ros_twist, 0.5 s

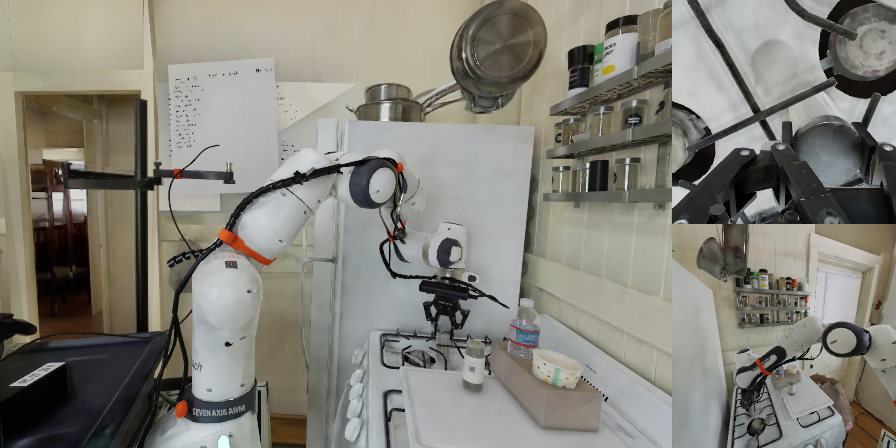R 624 283 73, -2 -1 -100, -70 71 1, 44. Camera 65 -615 491, 22 97 -9, 98 -21 4

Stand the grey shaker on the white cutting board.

twist: {linear: {x: 0.000, y: -0.001, z: 0.000}, angular: {x: 0.00, y: 0.00, z: 0.00}}
gripper: {position: 0.004}
